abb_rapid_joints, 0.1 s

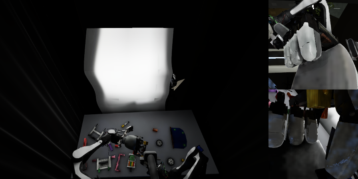R joints -75 -89 55 17 70 61, 282 -11 168, 54 32 78, -50 -62 61, 15, tips 32 94 73, 33 53 78, 25 75 10, 40 75 -2, 55 74 -17. L joints 29 -67 73 72 -86 42, 320 2 220, -33 -47 -81, -48 -66 58, 33, tips 34 -102 70, 35 -43 73, 16 -73 11, 30 -72 -4, 44 -72 -18. Camera -56 55 1193, 70 -2 -71, -4 -100 -2
T_ROB_R: MoveAbsJ [-74.9,-88.7,54.7,17.0,69.7,61.2], vmax, fine, tool0;
T_ROB_R: g_MoveTo 15.3;
T_ROB_R: Set_thumb [31.9,94.2,72.7];
T_ROB_R: Set_index [32.9,52.8,78.4];
T_ROB_R: Set_middle [24.8,74.8,9.9];
T_ROB_R: Set_ring [40.1,74.7,-1.6];
T_ROB_R: Set_little [55.1,74.2,-17.5];
T_ROB_L: MoveAbsJ [29.0,-66.6,72.8,72.4,-85.8,42.0], vmax, fine, tool0;
T_ROB_L: g_MoveTo 33.0;
T_ROB_L: Set_thumb [34.4,-102.2,69.8];
T_ROB_L: Set_index [34.6,-43.1,72.5];
T_ROB_L: Set_middle [16.2,-72.7,10.9];
T_ROB_L: Set_ring [30.5,-72.4,-3.5];
T_ROB_L: Set_little [44.0,-71.9,-17.8];

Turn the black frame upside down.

T_ROB_R: MoveAbsJ [-75.0,-89.0,54.5,15.8,70.3,62.7], vmax, fine, tool0;
T_ROB_R: g_MoveTo 0.0;
T_ROB_R: Set_thumb [31.9,94.2,72.6];
T_ROB_L: MoveAbsJ [29.2,-67.6,73.1,72.3,-85.1,42.3], vmax, fine, tool0;
T_ROB_L: g_MoveTo 29.2;
T_ROB_L: Set_thumb [34.3,-102.8,69.9];
T_ROB_L: Set_index [34.6,-42.6,72.7];
